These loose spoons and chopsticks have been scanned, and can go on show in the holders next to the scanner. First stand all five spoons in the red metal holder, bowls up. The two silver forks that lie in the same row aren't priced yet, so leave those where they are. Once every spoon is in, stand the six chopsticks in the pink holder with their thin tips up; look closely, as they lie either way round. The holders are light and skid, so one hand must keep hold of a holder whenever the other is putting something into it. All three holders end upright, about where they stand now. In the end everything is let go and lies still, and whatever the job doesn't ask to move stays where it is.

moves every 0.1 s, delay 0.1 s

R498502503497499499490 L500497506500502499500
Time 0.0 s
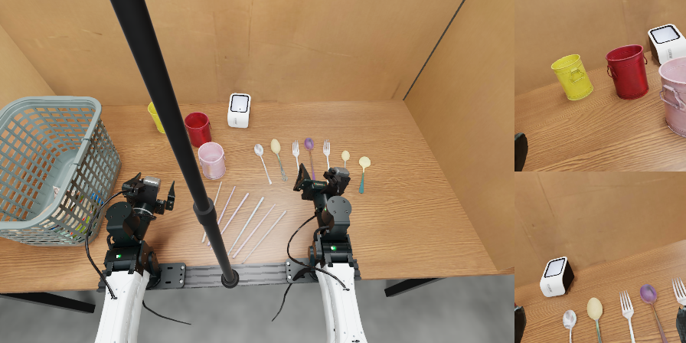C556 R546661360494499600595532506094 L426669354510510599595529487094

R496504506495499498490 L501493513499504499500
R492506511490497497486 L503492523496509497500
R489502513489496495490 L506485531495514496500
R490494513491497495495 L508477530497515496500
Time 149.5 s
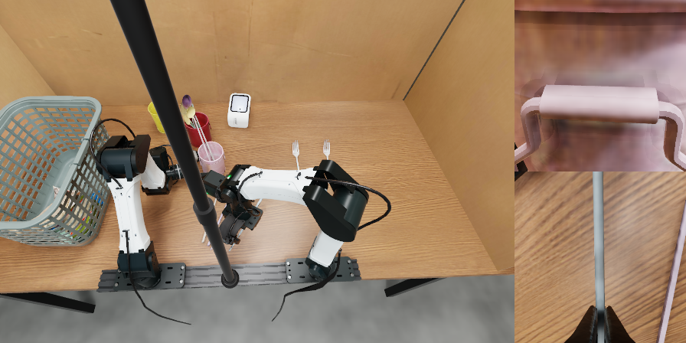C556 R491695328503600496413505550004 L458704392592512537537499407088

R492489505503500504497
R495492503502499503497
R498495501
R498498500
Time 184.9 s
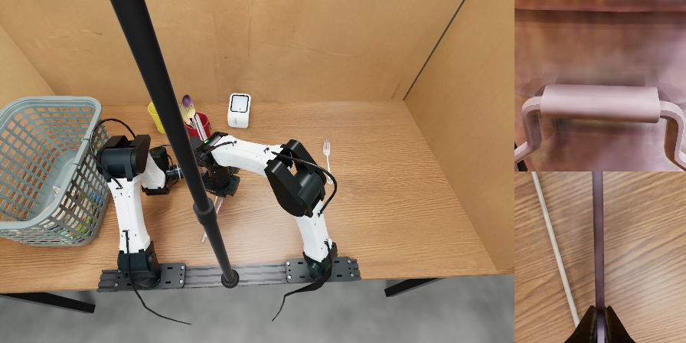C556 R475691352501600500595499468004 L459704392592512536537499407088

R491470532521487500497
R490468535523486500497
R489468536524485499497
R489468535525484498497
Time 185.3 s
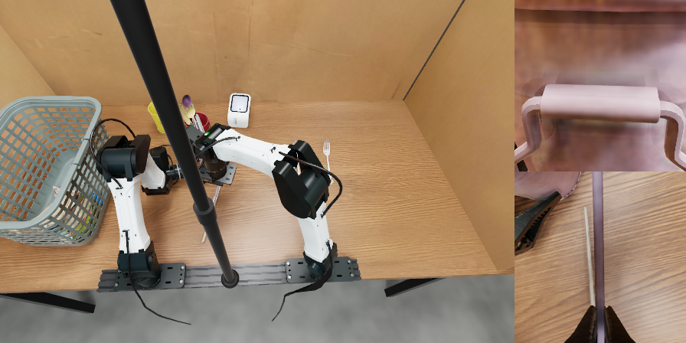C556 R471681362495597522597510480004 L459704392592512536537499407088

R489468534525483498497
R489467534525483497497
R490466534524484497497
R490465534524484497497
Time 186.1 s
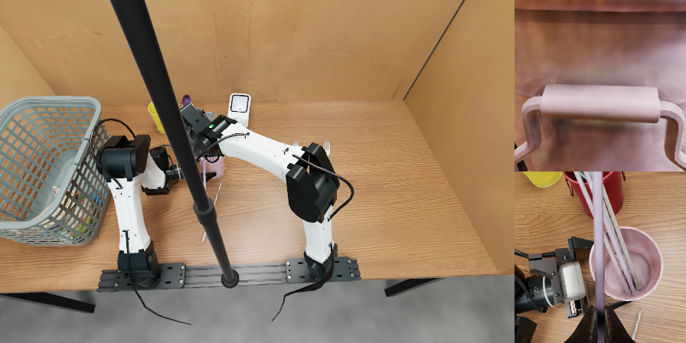C556 R460661381475577559597519517004 L459704392592512536537499407088

R497476533523486494497
R498486531522487493497
R498497529520487491497
R497504528519486491497
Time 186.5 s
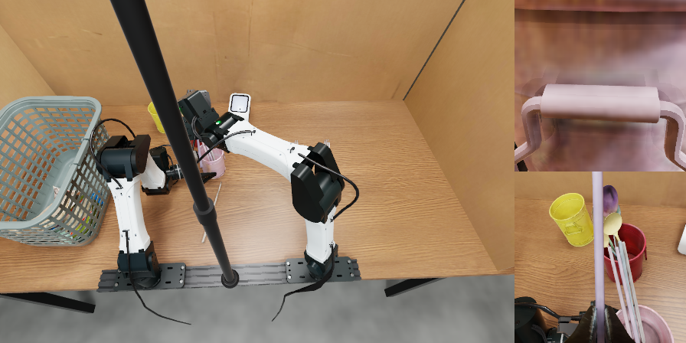C556 R455647393462555574592517535004 L459704392592512536537499407088

R496509526518486491497
R494515523516486491497
R496534513510488490497
R497552505506489490497
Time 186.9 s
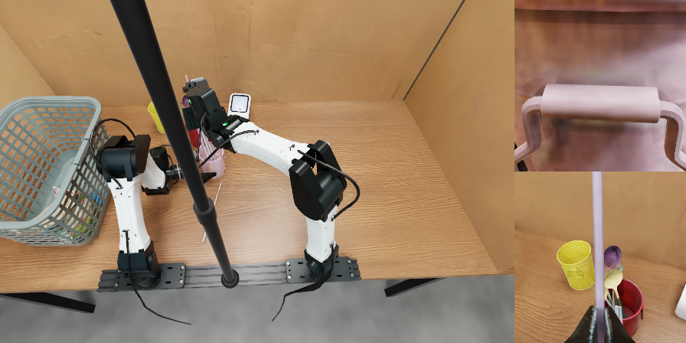C556 R453640403453533582588508547004 L459704392592512536537499407088

R501570495500492490497
R504574490497495491497
R506569489495497493497
R505561490495498494497
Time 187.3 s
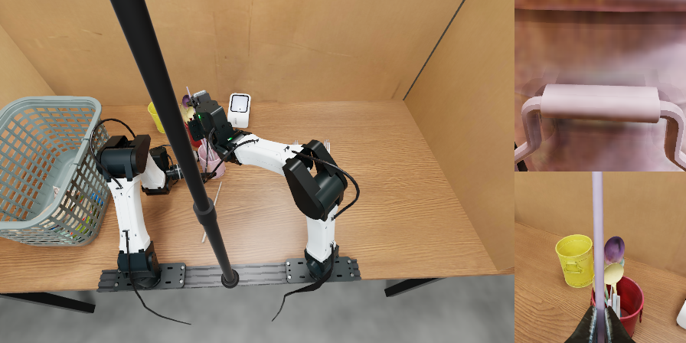C556 R455653402450530581585501553004 L459704392592512536537499407088

R504554491496498495497
R503550491496498495497
R503549492495498494497
R503547493495498494497
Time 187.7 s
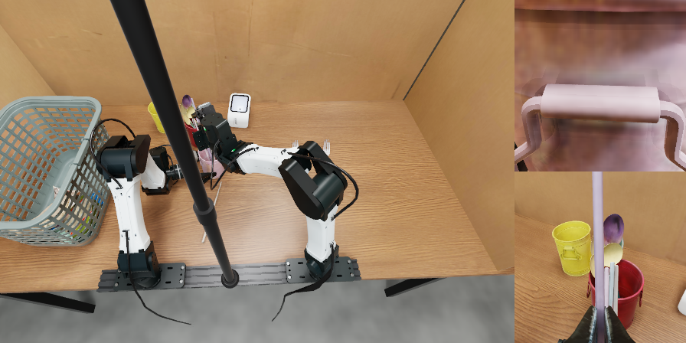C556 R456659400449530581585501553004 L459704392592512536537499407088

R502542493496498495497
R501540493496498495497
R501540493495498495497
R502540494495499495497
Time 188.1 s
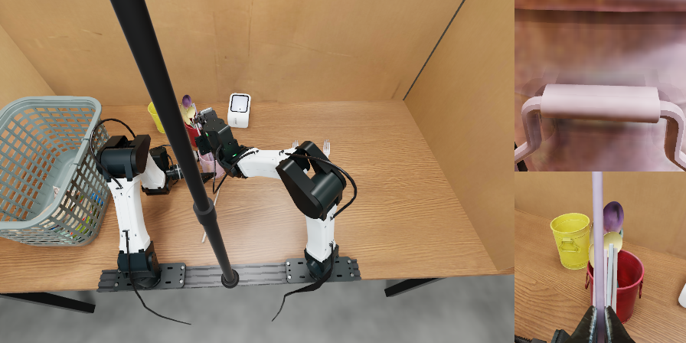C556 R457662399449529581585501553004 L458704392592512537537499407088

R502543493495499495497
R503543493495499494497
R502543493494498494497
R501543494493498494497
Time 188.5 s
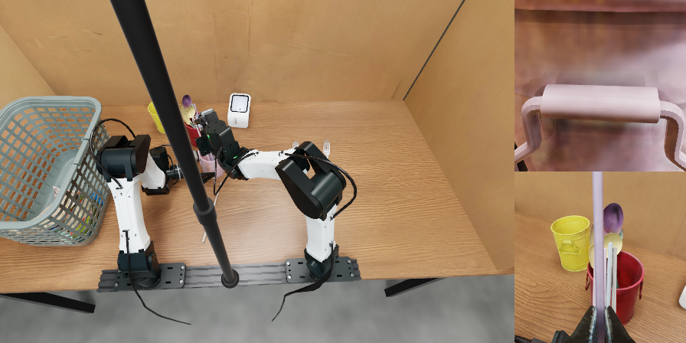C556 R458664399449529581585501553004 L458704392592512537537499407088

R500537495494498494496
R501534495495499495496
R501534495495499495496
R501529495496499496496
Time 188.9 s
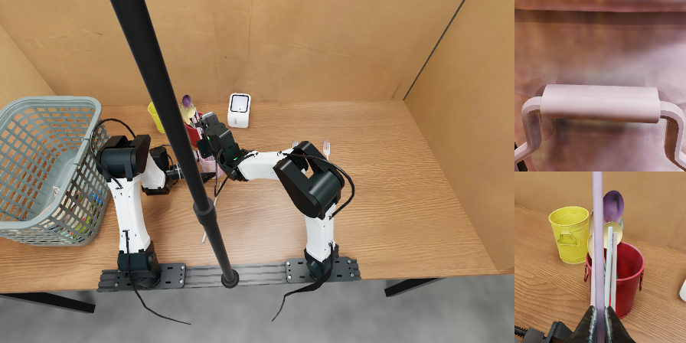C556 R458668398450531581585501553004 L458704392592512537537499407088

R499515497498499498496
R498500499
R498496499
R498497499
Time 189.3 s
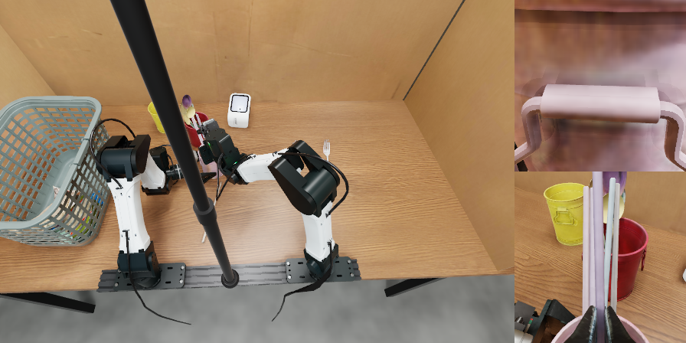C556 R458674398451536579585499553004 L458704392592512537537499407088

R499497499
R499498499
R499498499
R499498499
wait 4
R500498500500500500516
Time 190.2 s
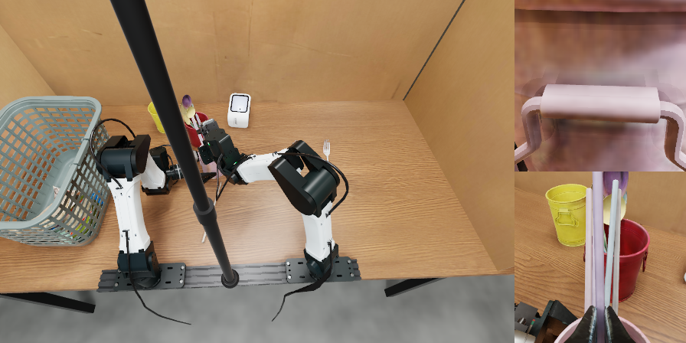C556 R458674397450535579585499553004 L458704392592512537537500407088

R500498500500500500516
R500499500500500500512
hold
hold
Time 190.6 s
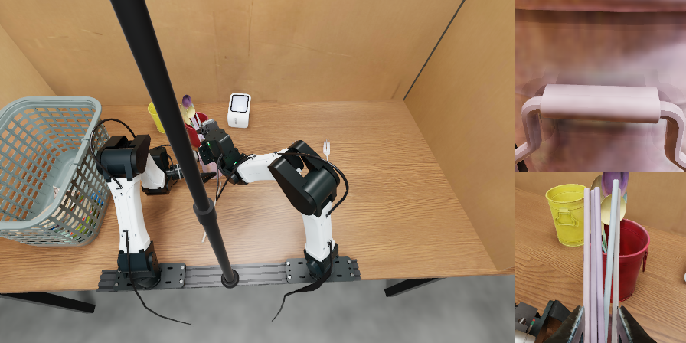C556 R458674397450535579585499553020 L458704392592512537537500407088

hold
R503494495499500499500
R506490490498500499500
R510482480496502499500
R514477473494504499500
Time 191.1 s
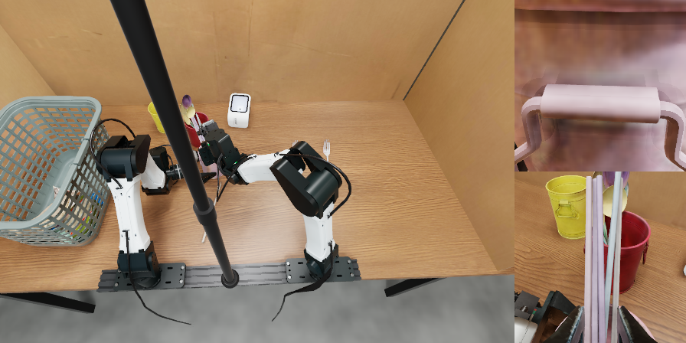C556 R459674395451540578584498554020 L458704392592512537537500407088

R513486470491509500506
R512496473490515501506
R511510477488520500507
R510515480488523501500
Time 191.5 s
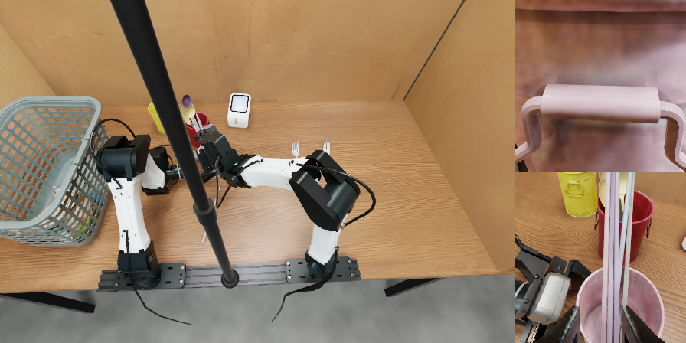C556 R462672383456552573586499552027 L458704392592512537537500407088

R508510484489526503500
R504505487491527505500
R501506488491528505500
R501512487490528503500
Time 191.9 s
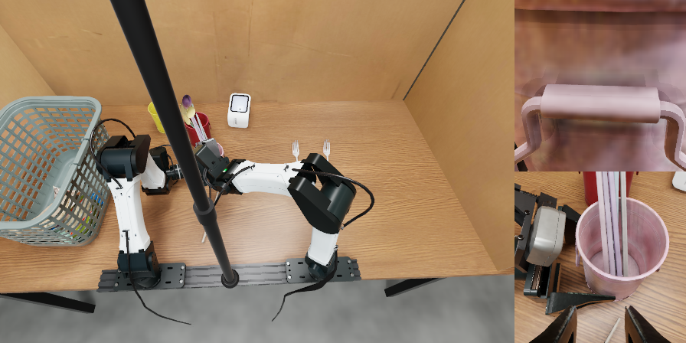C556 R464679372474567570594500535030 L458704392592512537537500407088

R501514486491528504500
R499513487492528504500
R498513487492527504500
R496512489494525505500
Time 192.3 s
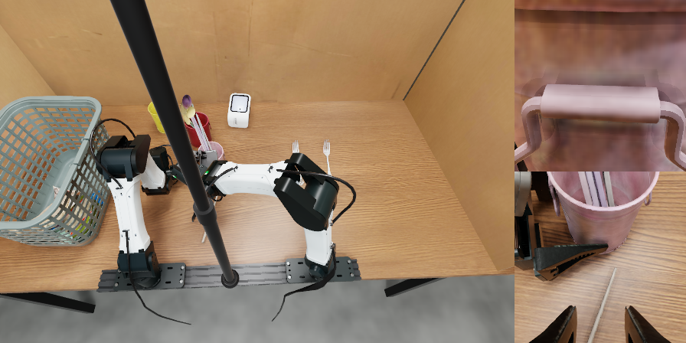C556 R466686363494579561599497514030 L458704392592512537537500407088

R496509493497521505500
R496507495497518505500
R496506497498515504500
R495506497498513503500
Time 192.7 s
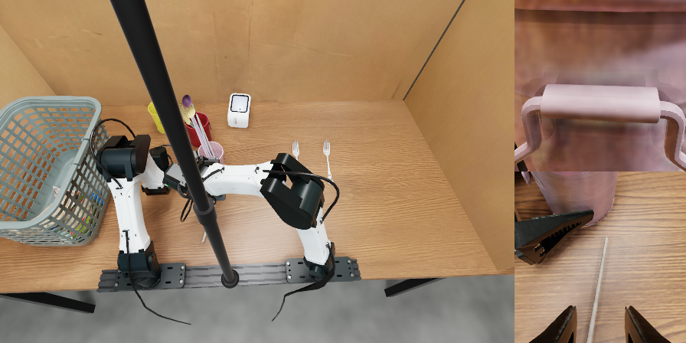C556 R467690358504583555600497497030 L458704392592512537537500407088

R495506497498511502500
R494507497498509502500
R495505500499507502500
R495505499499507502500
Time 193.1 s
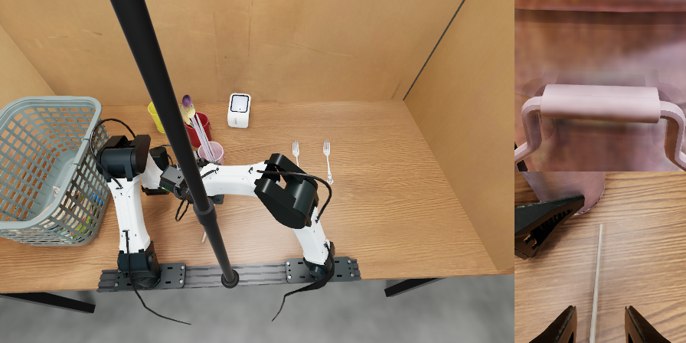C556 R467692356508585552599498489030 L458704392592512537537500407088

R496505498498507501500
R495505499498507501500
R495504501500506501500
R495503503501504501500
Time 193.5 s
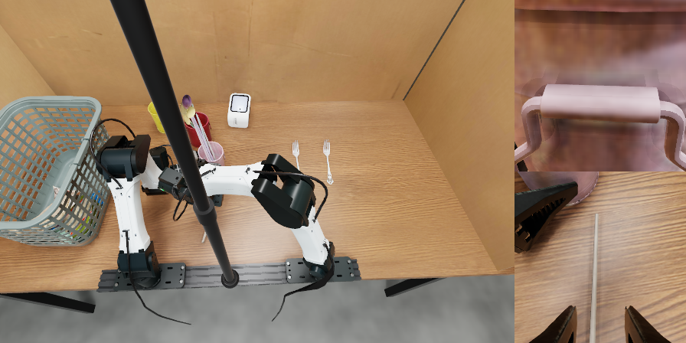C556 R467693354510587548599497484030 L458704392592512537537500407088

R496502503501503501500
R496501504
R497501504
R497501505502502500500
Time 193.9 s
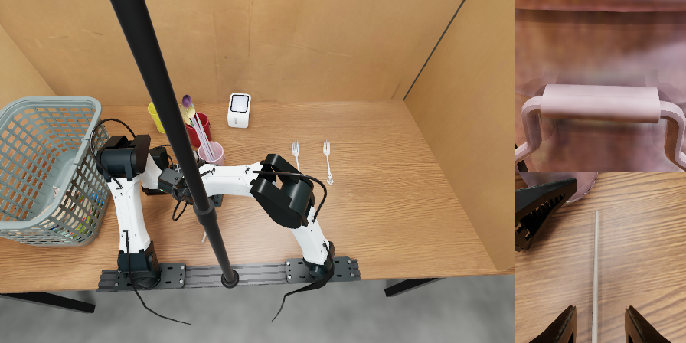C556 R466693354510587548599498483030 L458704392592512537537500407088

R498501504
R499501503
R500499503
R500498503
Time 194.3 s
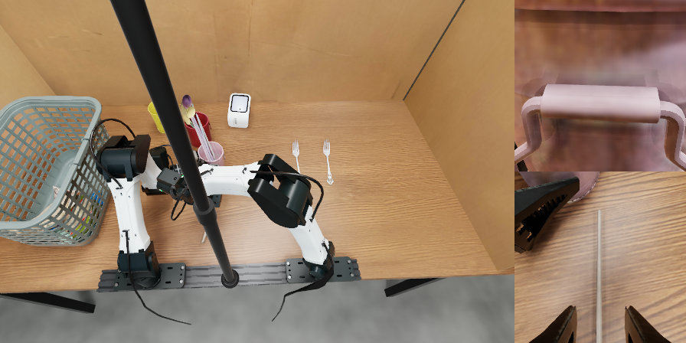C556 R465694354511587548598498482030 L459704392592512537537500407088

R501498502
R501499502
hold
hold
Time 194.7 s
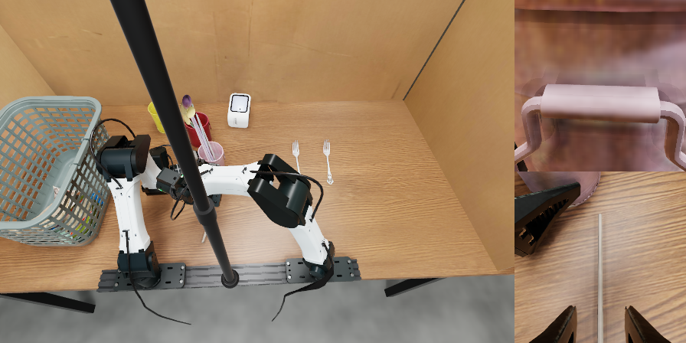C556 R465693355511587549598498481030 L459704392592512537537500407088

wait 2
R501503499497500500500
R501505499495500501500
R501511498490500502500
R500517496484500503500
R501522496479500505500
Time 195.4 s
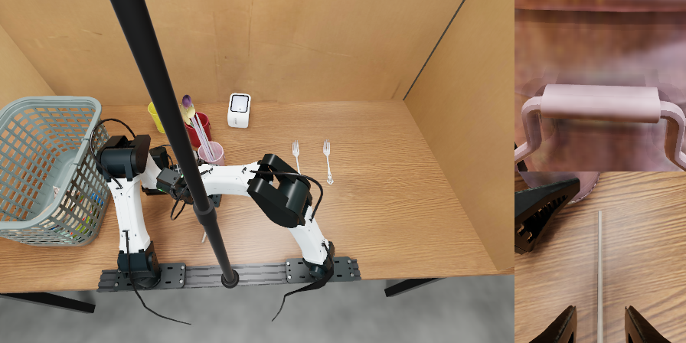C556 R465695354511588546598498481030 L459704392592512537537500407088

R501525496476499506500
R499526494478498506500
R497525493481498506500
R496519492485498505500
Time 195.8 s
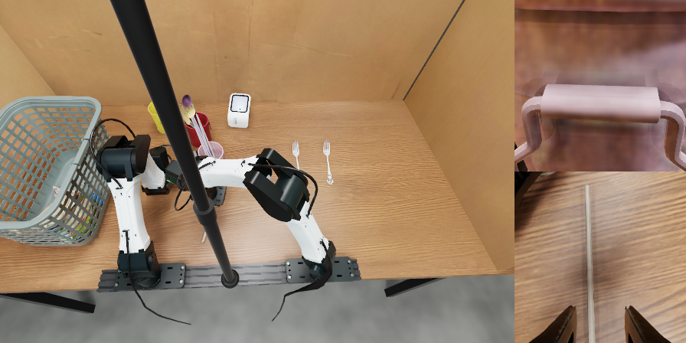C556 R467702354510595528598496480030 L459704392592512537537500407088

R496516494489498504500
R497514496492498504500
R498514498494499503500
R500514498495499502500
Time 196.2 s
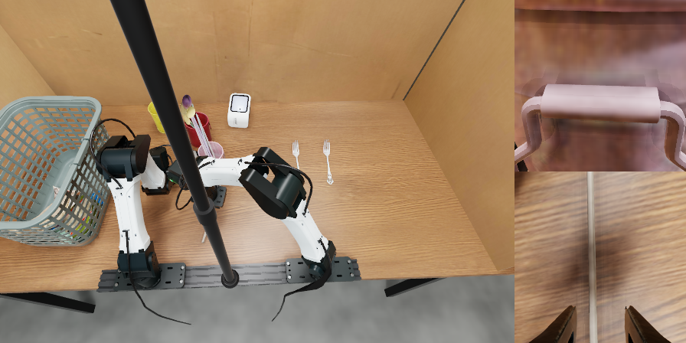C556 R466706353507598521598497481030 L459704392592512537537500407088

R503515497495499501500
R504515497495499501500
R506516496495499500500
R508516495495500499500
